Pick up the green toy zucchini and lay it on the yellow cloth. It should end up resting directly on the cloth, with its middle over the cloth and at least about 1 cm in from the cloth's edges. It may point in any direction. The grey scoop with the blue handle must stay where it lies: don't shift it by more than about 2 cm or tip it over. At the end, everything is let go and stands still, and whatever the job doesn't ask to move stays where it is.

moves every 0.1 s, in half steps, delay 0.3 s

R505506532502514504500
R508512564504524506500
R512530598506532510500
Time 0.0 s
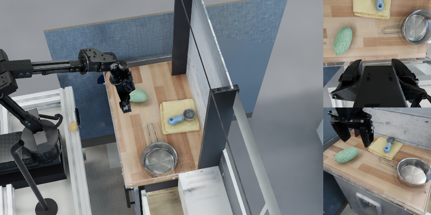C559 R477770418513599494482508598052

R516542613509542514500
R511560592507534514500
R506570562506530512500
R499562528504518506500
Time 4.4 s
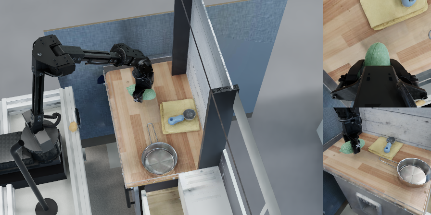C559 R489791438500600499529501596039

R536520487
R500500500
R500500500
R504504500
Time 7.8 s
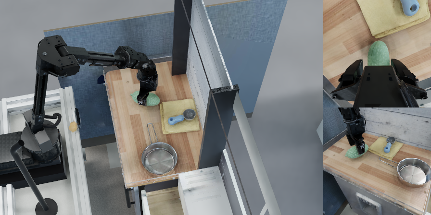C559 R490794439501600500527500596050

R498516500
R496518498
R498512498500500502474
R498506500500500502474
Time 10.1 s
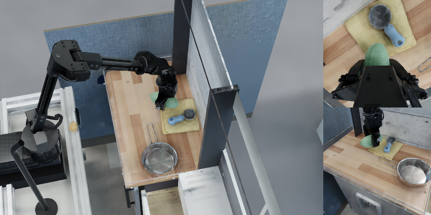C559 R503793433501600499536500593041

R506492494
R506494494
R506494494
R504494496
R504496498
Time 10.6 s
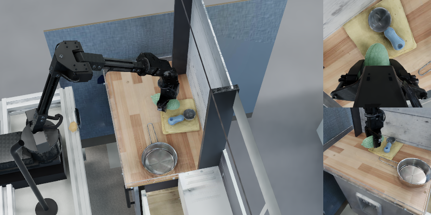C559 R504794432501600499536500593041

hold
hold
hold
hold
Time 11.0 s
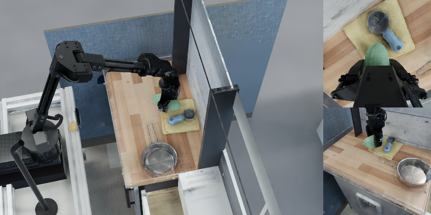C559 R505793431501600499536500593041

R502516500
R506532498
R508528500
R506518502
R506506502500500498514
R504504500500500498509
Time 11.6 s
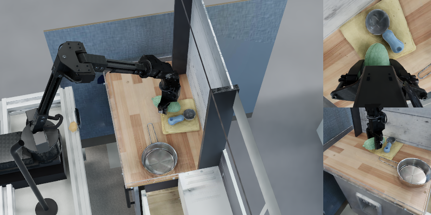C559 R505796431498600499536502593041

R502504502500500498506
R504502500
R504502500
R502504502
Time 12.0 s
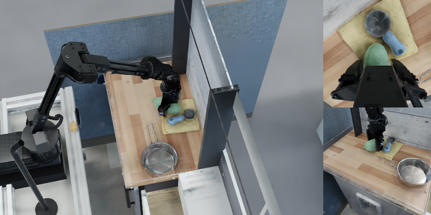C559 R505797431498600499536502593049

R502486500
R500468500
R500440500
R500420500
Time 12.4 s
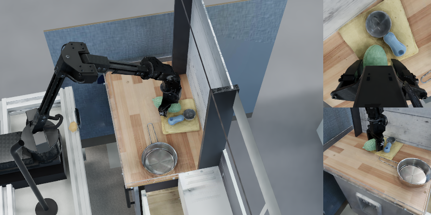C559 R505797431499600499537501593049

R482412493
R457414484
R468446487
R486484493
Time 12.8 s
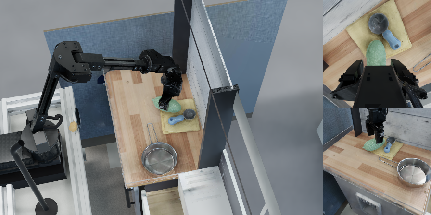C559 R505787431499600499537501593049

R492502496
R494504496
R494502496
R494504496
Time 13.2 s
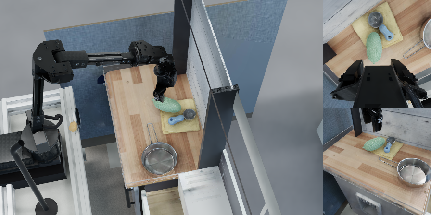C559 R502776430503600501537498593049

R494502496
hold
hold
hold
hold
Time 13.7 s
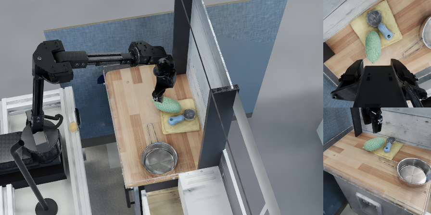C559 R502776430502600501537498593049

hold
hold
hold
hold
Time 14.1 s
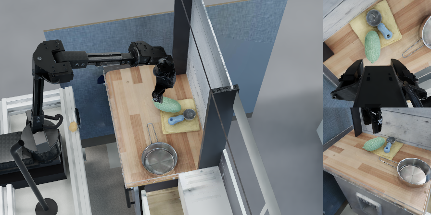C559 R501776430502600501536499593049

hold
hold
hold
hold
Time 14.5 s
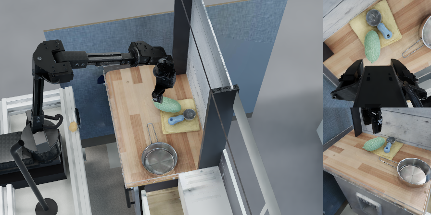C559 R501777430502600500536499593049

hold
hold
hold
hold
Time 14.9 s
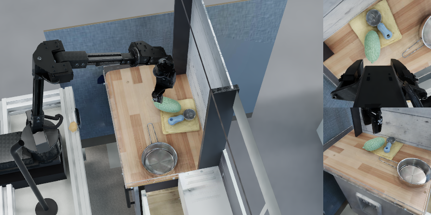C559 R501777430502600500536499593049

done
